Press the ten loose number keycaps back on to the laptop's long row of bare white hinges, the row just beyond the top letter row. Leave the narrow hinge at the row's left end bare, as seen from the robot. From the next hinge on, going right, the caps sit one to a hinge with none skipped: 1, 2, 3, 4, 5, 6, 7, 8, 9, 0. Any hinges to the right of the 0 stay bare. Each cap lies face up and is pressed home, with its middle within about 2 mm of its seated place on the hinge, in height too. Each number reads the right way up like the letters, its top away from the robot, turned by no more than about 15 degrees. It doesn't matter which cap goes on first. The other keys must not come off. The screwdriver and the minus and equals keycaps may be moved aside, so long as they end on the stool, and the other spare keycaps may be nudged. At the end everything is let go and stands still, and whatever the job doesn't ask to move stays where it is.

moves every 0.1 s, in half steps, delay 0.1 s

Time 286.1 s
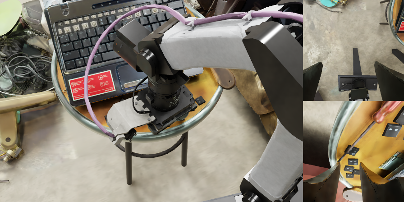C560 R514675345500600501443499582031 L409602332489588546597499525087

R500490506505498503500
R500492506
R500492506
R500490506
R502492506
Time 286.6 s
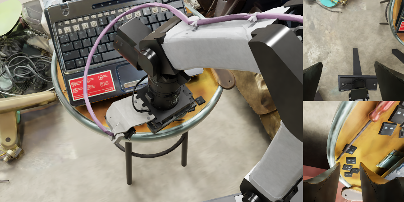C560 R513675346498600501443498582031 L409602332489588546597499525087

R502492506
R503496503
R503500503
hold
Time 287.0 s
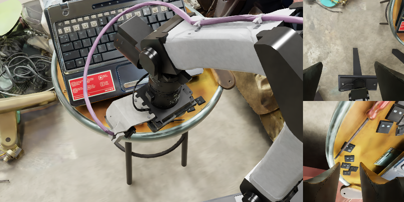C560 R513674346497600503442496582031 L409602332489588546597499525087

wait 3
R501496504
R500494508
R497496513
R494500518500502500500
R492500517
R490500515
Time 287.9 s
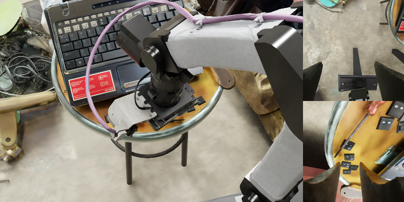C560 R514674347497600503443496582031 L409602332489588546597499525087

R488496516
R488496516
R487496514
R487496514
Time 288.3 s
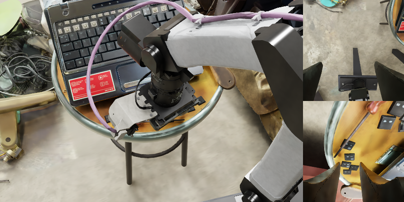C560 R514674347498600502444497582031 L409602332489588546597499525087

R490496511
R493498506
hold
hold
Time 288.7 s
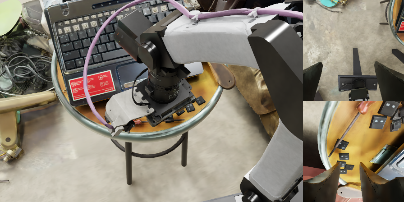C560 R513674349497600503444496582031 L409602332489588546597499525087

hold
hold
R503508495497500497500
R504516493495500495500
R506520492494500493500
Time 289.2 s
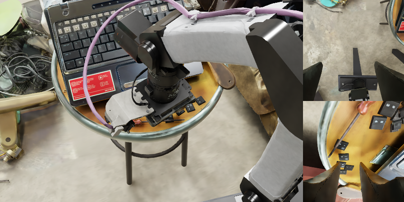C560 R513674349498600502444497582031 L409602332489588546597499525087

R505514495495500495500
R505512495
R502512493495500497500
R506514492495500495500
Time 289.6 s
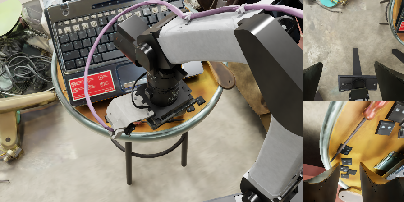C560 R514677348500600499443501582031 L409602332489588546597499525087

R506514492495500495500
R503508495
R505508495
R504510493
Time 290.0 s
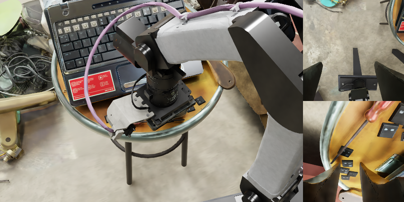C560 R514678348502600498443502582031 L409602332489588546597499525087

R504510493
R504510493497500497493
R504510493497500497493
R506510492497500497490
R508510490495500495494
R509510487495500495487
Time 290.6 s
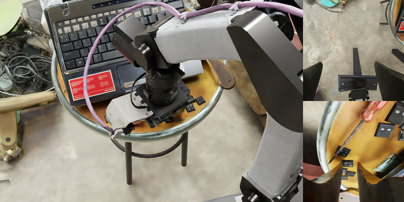C560 R514678349502600499443501582021 L409602332489588546597499525087

R509510487495500497490
R509510487495500497494
R509510485495500497495
R509510485495500495495
R509510485495500497504
R509510487
R509510487
R509510485495500497500
R509510485495500497500
R505502495498500499500
R499494502502500501500
R494482508505500505500
R490472509510500508500
R483430523515506510500
R479390537520512513500
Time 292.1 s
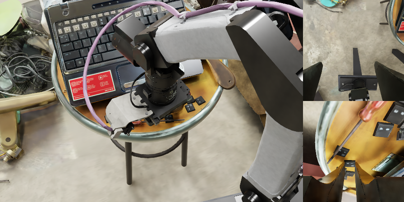C560 R514677349502600499443502582015 L409602332489588546597499525087

R461368572529518517500
R449368596536524519500
R452384608533528516500
R459400610530530513500
